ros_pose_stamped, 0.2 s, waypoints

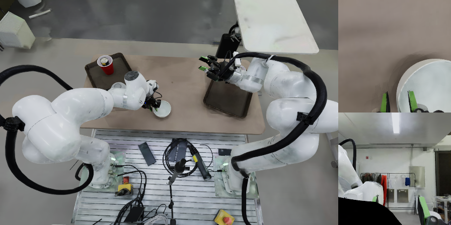R 420 -134 353, 0 91 42, 100 0 0, 57. L 308 114 43, 0 -24 -97, 0 -97 24, 28. Camera -208 14 1062, 44 0 -90, 4 -100 2
right_pose: {position: {x: 0.4198, y: -0.1343, z: 0.3534}, orientation: {x: -0.380, y: -0.379, z: -0.597, w: 0.596}}
right_gripper: {position: 0.0566}
left_pose: {position: {x: 0.3081, y: 0.1138, z: 0.0429}, orientation: {x: 0.993, y: 0.000, z: -0.002, w: 0.121}}
left_gripper: {position: 0.0279}

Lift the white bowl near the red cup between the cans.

right_pose: {position: {x: 0.4198, y: -0.1342, z: 0.3533}, orientation: {x: -0.381, y: -0.379, z: -0.595, w: 0.598}}
right_gripper: {position: 0.0557}
left_pose: {position: {x: 0.3091, y: 0.1144, z: 0.0461}, orientation: {x: 0.993, y: -0.005, z: 0.000, w: 0.121}}
left_gripper: {position: 0.0001}
